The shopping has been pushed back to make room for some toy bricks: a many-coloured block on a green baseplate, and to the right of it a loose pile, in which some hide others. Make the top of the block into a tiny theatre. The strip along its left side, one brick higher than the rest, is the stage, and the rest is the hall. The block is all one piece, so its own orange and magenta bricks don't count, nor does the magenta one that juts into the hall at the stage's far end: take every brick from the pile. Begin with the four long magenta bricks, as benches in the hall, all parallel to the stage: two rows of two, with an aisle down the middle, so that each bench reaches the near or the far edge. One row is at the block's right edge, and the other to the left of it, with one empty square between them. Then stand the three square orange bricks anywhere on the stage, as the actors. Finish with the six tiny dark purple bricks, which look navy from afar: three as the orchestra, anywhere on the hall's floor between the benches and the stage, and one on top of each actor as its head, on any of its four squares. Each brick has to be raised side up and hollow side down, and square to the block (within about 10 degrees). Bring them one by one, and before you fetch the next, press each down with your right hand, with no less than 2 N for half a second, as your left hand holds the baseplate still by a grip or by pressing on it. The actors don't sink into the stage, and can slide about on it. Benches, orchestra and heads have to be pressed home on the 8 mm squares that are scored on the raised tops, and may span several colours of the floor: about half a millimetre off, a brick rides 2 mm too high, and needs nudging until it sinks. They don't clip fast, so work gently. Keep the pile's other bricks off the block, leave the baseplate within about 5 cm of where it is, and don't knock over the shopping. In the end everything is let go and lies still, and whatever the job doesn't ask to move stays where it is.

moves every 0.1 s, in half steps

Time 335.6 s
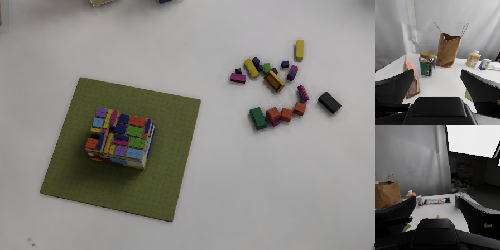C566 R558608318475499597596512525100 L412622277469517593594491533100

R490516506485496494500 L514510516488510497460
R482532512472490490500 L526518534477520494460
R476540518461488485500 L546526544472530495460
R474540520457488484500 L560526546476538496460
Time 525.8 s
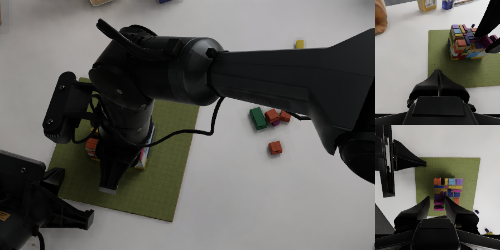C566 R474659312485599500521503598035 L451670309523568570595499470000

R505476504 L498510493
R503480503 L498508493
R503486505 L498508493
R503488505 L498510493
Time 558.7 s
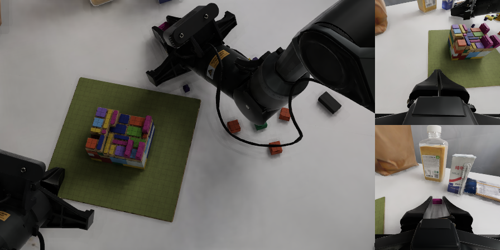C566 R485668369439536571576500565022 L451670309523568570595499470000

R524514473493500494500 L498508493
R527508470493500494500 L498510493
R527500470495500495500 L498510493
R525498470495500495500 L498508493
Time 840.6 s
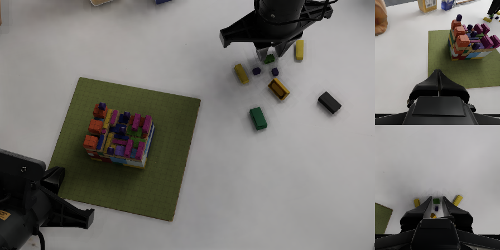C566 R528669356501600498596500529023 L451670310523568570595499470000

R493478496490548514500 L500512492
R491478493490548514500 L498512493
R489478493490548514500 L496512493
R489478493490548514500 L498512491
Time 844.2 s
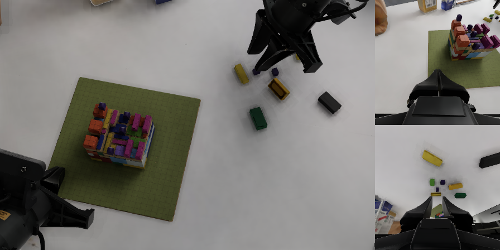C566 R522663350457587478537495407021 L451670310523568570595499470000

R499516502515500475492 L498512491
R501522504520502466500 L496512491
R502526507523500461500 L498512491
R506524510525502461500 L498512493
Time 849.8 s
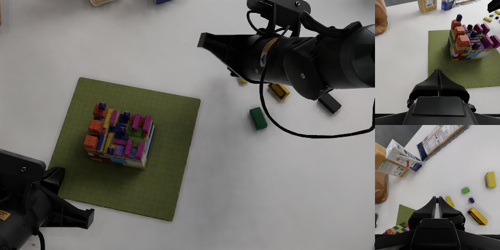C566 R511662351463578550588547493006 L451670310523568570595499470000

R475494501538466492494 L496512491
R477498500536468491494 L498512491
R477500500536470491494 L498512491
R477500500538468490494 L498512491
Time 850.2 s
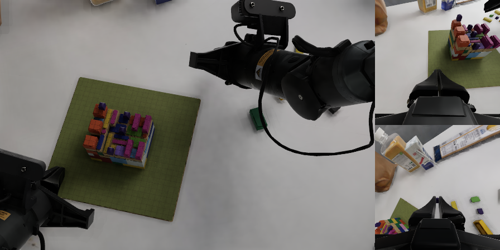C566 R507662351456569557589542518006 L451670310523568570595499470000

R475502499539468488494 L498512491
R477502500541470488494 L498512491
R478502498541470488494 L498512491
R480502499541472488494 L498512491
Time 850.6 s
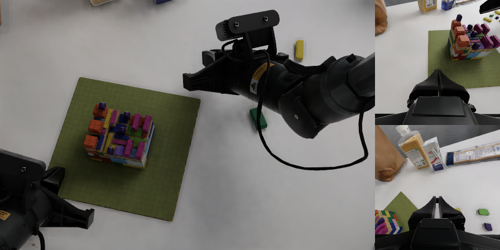C566 R503663351450560562586530540006 L451670310523568570595499470000

R480502499541472488494 L498512491
R482504499541474488494 L498512491
R484504498543474487494 L498512491
R485506496543476487494 L498512491
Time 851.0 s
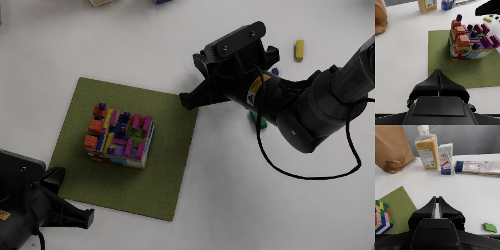C566 R500664351445551566581517556006 L451670310523568570595499470000

R488508497534480489494 L498512491
R490510497525486492494 L498512491
R494512498519490493494 L498512491
R496508499514494495494 L498512493
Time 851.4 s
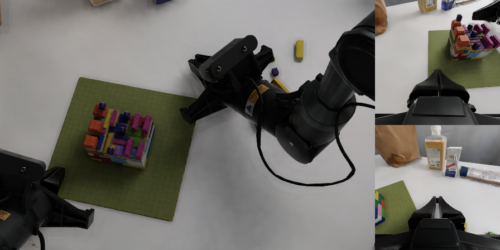C566 R498667351441545567576503565006 L451670310523568570595499470000

R498506499509496498494 L498512491
R498506501506498500494 L498512491
R498506501 L498512491
L498512491
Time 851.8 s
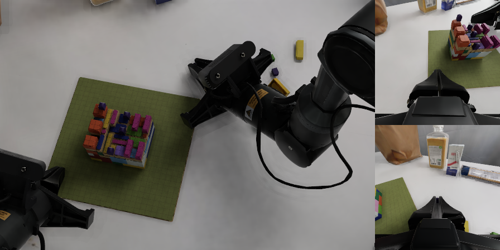C566 R498669350441544567575501566006 L451670310523568570595499470000

R498496501 L498512491
R499494504 L498512491
R499492504 L498512493
R499494504 L498512493
R499494504 L496512491
R499494502 L496512491
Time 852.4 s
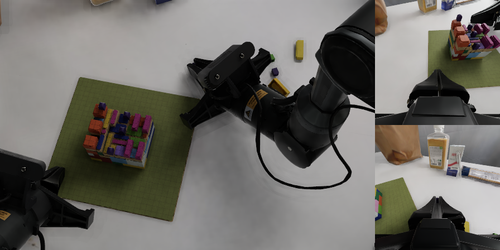C566 R498669350440543568575500566006 L451670310523568570595499470000

R501496502 L498512491
L498512491
L498512491
L498512491
L498512491
L498512491
R500500500500500500514 L498512491
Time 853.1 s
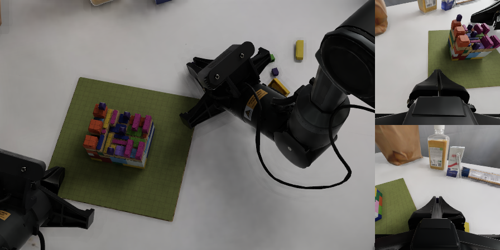C566 R498668351440542568575500566007 L451670310523568570595499470000

R500500500500500500508 L500512492
R500500500500500500505 L500512494
L498512493
L498512491
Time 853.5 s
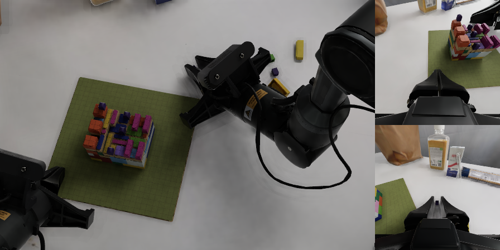C566 R498668351440542568575500566014 L451670310523568570595499470000

L498512491
L498512491
L496512491
L498512491
R502490501 L498512491
R502478499 L498512491
R504478499486502490500 L496512491
R505486497475502479500 L498512491
R507498496465500470504 L498512491
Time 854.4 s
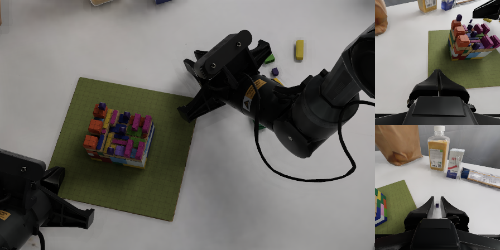C566 R497665351442550565575500567015 L451670310523568570595499470000

R505500497461500467500 L498512491
R505500497460500466500 L498512491
R507498496460502466500 L498512491
R510498494460502466500 L498512493
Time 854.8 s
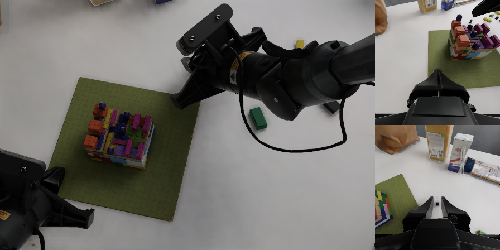C566 R497664351452569554575500567018 L451670310523568570595499470000

R512498495461502467500 L498512493
R512498495461502467500 L498512491
R512498493460502466500 L498512491
R512498493460502464500 L498512491
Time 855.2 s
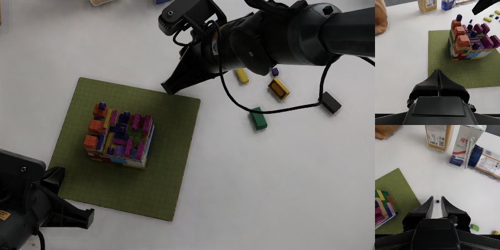C566 R497663351467587537574500567018 L451670310523568570595499470000

R515502492460500464500 L498512491
R515506490461500462500 L498512491
R516508488461500462500 L498512491
R516508488461502462500 L498512493
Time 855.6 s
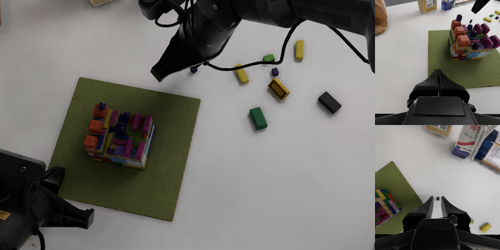C566 R497663350483597518574500567018 L451670310523568570595499470000

R516508488461502462500 L498512491
R516506488472500474500 L498512491
R516504488484500483500 L498512491
R513502489492500492500 L498512491
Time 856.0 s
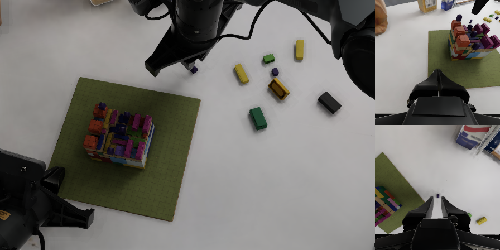C566 R498663350495600505574500567018 L451670310523568570595499470000

R510502494497502495500 L496512493
R509500496 L496512491
R509500496 L498512491
R507500496 L500512492
R505500497 L498512493
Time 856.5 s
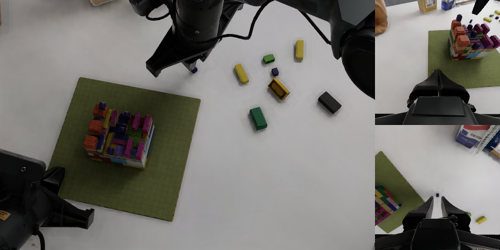C566 R498664349496600505574499567018 L451670310523568570595499470000

R505500497 L498512493
L498512491
L499512489
L498512491
L498512491
R498510499 L498512491
R498520501 L496512491
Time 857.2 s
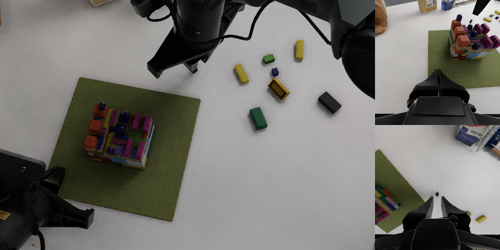C566 R499664349497600505575499567018 L451670310523568570595499470000

R497524503500498500500 L496512491
R497524503 L498512491
R496522505 L498512491
R495522505 L498512491
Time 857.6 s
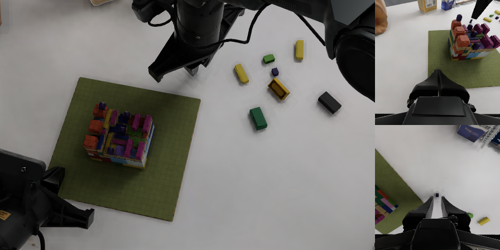C566 R499667349498600504575499566018 L451670310523568570595499470000

R495524503 L498512491
R497524503 L498512493
R497520503 L498512493
R496514505 L498512491
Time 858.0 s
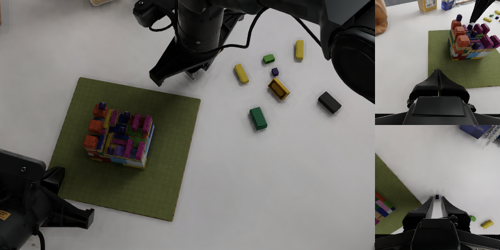C566 R499669349498600504575499566018 L451670310523568570595499470000

R496510505 L498512491
R496506505 L498512491
R495506503 L498512491
R495506503 L500512492
R495506503 L500512492
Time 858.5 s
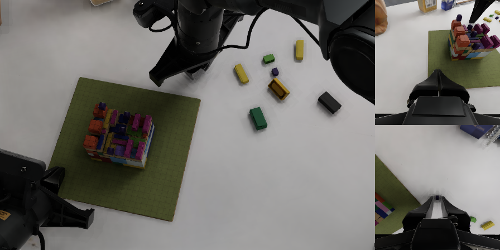C566 R499670349497600504575499566018 L451670310523568570595499470000

R497506503501500502482 L498512491
R499504502500500500482 L496512491
R500502500500500500494 L498512493
R500500500500498500494 L498512493
R500500500500500500494 L498512491
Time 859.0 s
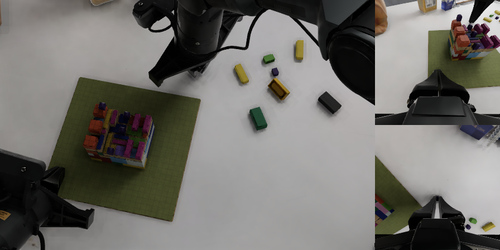C566 R499670349497600504575499567006 L451670310523568570595499470000

L498512491
L498512491
L498512491
L498512491
L500512492
L500512492
L498512491
L496512491
L498512491
L498512491
L498512491
L498512491
L498512491
R500490500 L498512491
R501478498 L498512491
R489458487499484502494 L498512491
R474438472498470506494 L498512491
R457428459500464508494 L498512491
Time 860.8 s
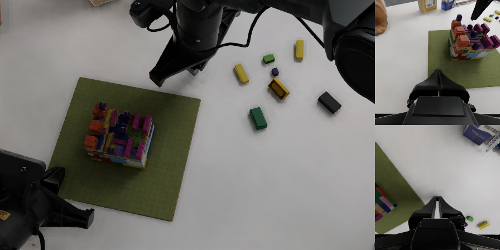C566 R498666348496600504569499573006 L451670310523568570595499470000

R442430447500466508494 L498512491
R439438442500470508494 L498512491
R438446439498472508494 L498512491
R438448437498474508494 L496512491
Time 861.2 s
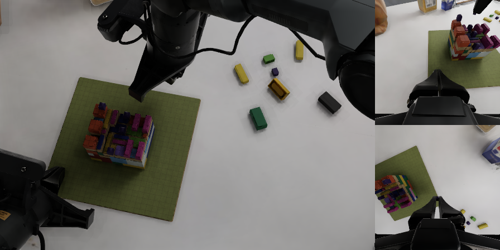C566 R490659340493600504557501582006 L451670310523568570595499470000

R438450437498476508494 L496512491
R437454435498476508494 L498512491
R437456435498474508494 L498512491
R439460435498476506494 L498512491
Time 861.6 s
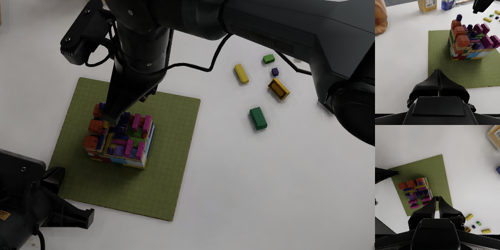C566 R479654330489599502543503590006 L451670310523568570595499470000

R442466440498474506494 L498512491
R450474447496476505494 L498512491
R459482453496478505494 L498512491
R467488462497482503494 L498512491
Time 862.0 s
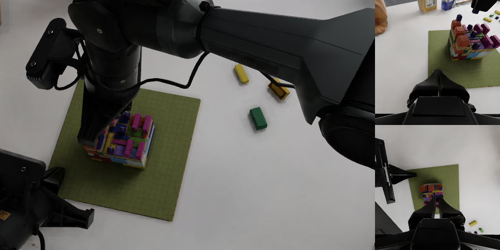C566 R471651322487599500531504595006 L451670310523568570595499470000

R480490474497488503494 L498512493
R483496479497490503494 L498512493
R484500481497492503494 L498512491
R484502483497492503494 L498512491
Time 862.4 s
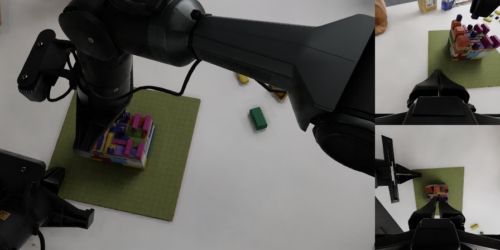C566 R469651319487599498526505596006 L451670310523568570595499470000

R482504483497490503494 L496512491
R481502485497492503494 L496512491
R483498487498494506494 L498512491
R484496489498498506494 L498512491
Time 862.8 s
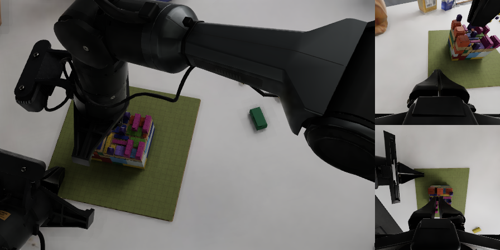C566 R468653318487599497523506597006 L451670310523568570595499470000

R486496490 L498512491
R488498491 L498512491
R490498491 L498512491
R494498492 L498512491
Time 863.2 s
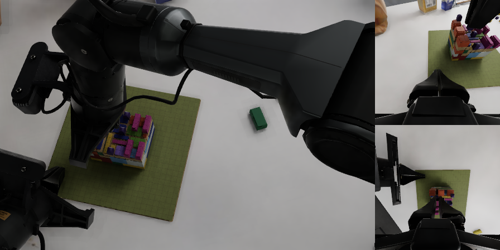C566 R467653317486599497523506597006 L451670310523568570595499470000

R494496492 L498512493
R493496494 L498512493
R495496495 L498512491
R497496497 L498512491
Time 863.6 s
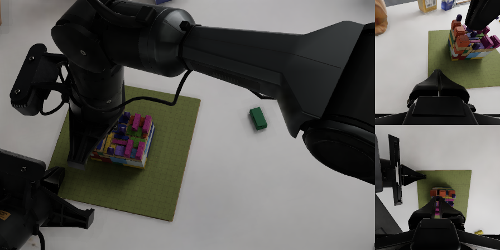C566 R467653317485599496523507597006 L451670310523568570595499470000

R498496499 L498512491
L498512491
L498512491
L500512492
L500512492
L498512491
L498512491
R499502498 L498512491
R497506495 L498512491
R497510495500498500494 L498512491
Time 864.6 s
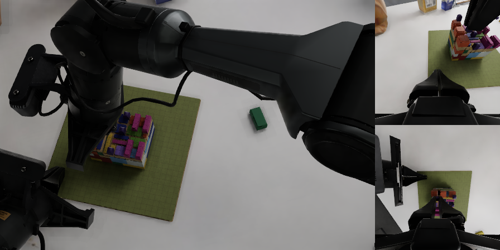C566 R466653316485599496522507597006 L451670310523568570595499470000

R497514495 L498512493
R501514496 L496512493
R503512497 L496512491
R503512497 L498512491
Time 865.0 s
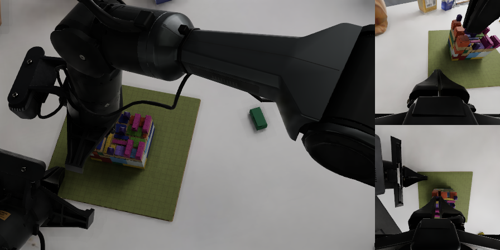C566 R465654316484599497522507597006 L451670310523568570595499470000

R502510499 L498512491
R502510499 L498512491
R502510499 L498512491
R502508499 L498512491
R502506499 L498512491
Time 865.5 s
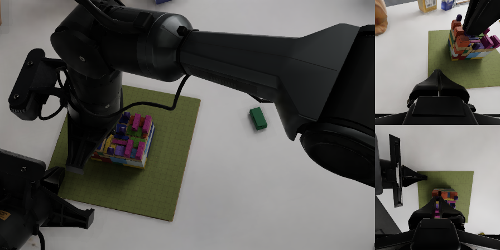C566 R466655316485599496522507597006 L451670310523568570595499470000

R502504501 L498512491
L498512491
L498512491
L498512491
L498512491
L498512491
L498512491
R498500499 L498512491
L498512491
R496500499 L498512491
R494500500 L498512491
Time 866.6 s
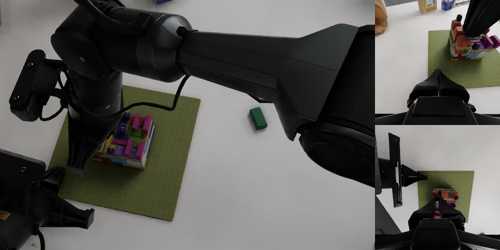C566 R466655316485599496522507597006 L451670310523568570595499470000

R494500498 L498512491
R495502495 L498512491
R498502493 L498512491
R496502491 L498512491
R496502493 L498512491
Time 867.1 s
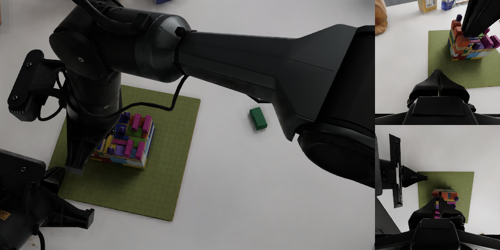C566 R465655315485599496521507597006 L451670310523568570595499470000

R496502493 L498512491
R495500495 L498512491
R497500497 L498512491
R497500497 L498512491
R497500497 L498512491
R497500497 L498512491
R497500497 L500512492
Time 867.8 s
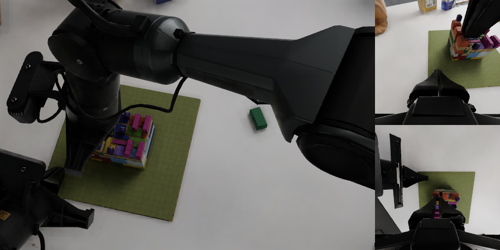C566 R465655315485599496522507597006 L451670310523568570595499470000

R497500497 L498512491
R497500497 L498512491
L498512491
L498512491
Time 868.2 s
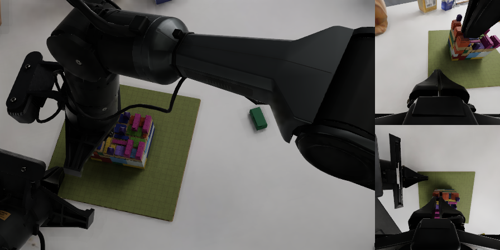C566 R465655315485599496522507597006 L451670310523568570595499470000

L498512491
L498512491
L498512491
R500498500 L499512489
R501498502 L499512489
L498512491
L498512493
L498512491
L498512491
R501498502499500502514 L500512492
R501498502499500502514 L500512492
R502498501499500502511 L498512491
R505500504 L496512491
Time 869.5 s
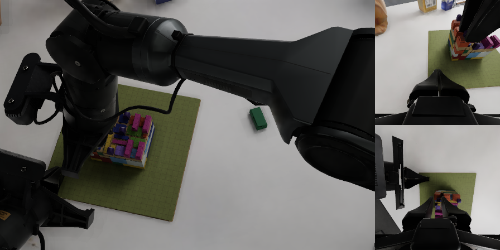C566 R464655314484599496522508597019 L451670310523568570595499470000

R507500506 L498512491
R505498505 L498512491
R503496503 L498512491
R503490503 L498512491
R501482502 L498512491
R501476502 L498512493
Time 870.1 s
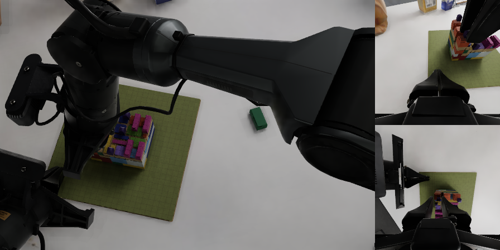C566 R464655314484599496521508597019 L451670310523568570595499470000

R501474502 L498512493
R501478502 L498512491
R503484503 L498512491
R503488503 L498512491
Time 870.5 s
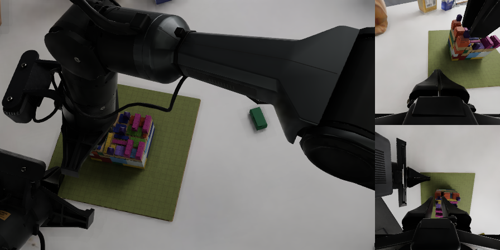C566 R464653314484599495521508597019 L451670310523568570595499470000

R503490503 L498512491
R501490502 L498512491
R501492502 L498512491
R501492502 L498512491
R501496502 L498512491
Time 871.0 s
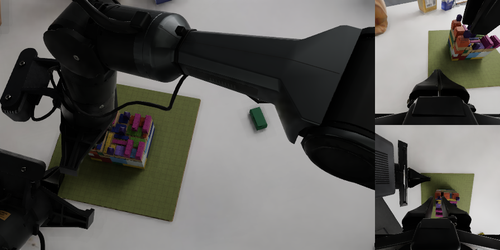C566 R464652314483599496521508598019 L451670310523568570595499470000

L498512491
L498512491
L498512491
L498512491
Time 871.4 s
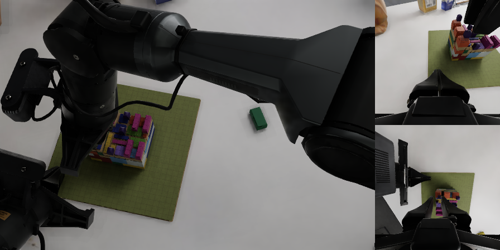C566 R465652314484599495521508597019 L451670310523568570595499470000

L498512491
L498512491
R501500504500500500480 L498512491
R502500507501500498480 L498512491
R502500507501500498493 L498512491
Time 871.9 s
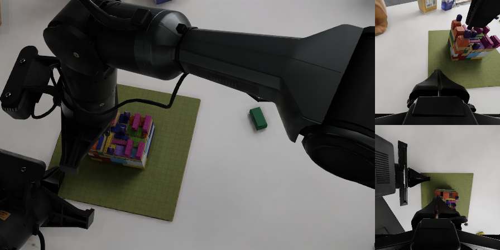C566 R464651314484599496521508597000 L451670310523568570595499470000

R500502506 L498512491
R501504504 L498512491
R501506502 L498512491
R502514501 L499512489
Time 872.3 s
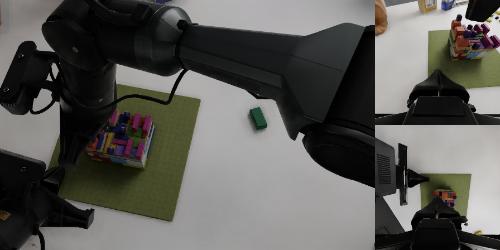C566 R464650315484599496521507597000 L451670310523568570595499470000

R500518500 L499512489
R500522500 L498512491
R500526500 L498512493
R500526500 L498512491
